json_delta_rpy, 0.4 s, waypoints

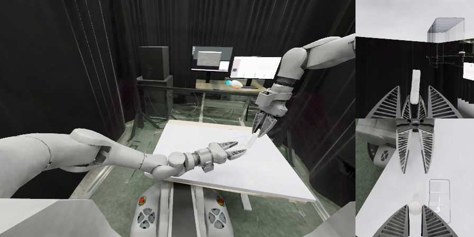R 242 -373 207, -6 16 -99, 94 33 -1, 23. L 210 -286 143, 33 -94 -2, 94 33 0, 49. Base. Camera -244 26 570, 87 0 -50, 0 -100 0

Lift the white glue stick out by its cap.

{"right": {"position": {"x": -2.2, "y": -0.1, "z": 1.0}, "grip": 0.10}, "left": {"position": {"x": 0.1, "y": 0.0, "z": -0.1}, "rotation": {"roll": 0.1, "pitch": 0.1, "yaw": -0.1}, "grip": 0.42}}
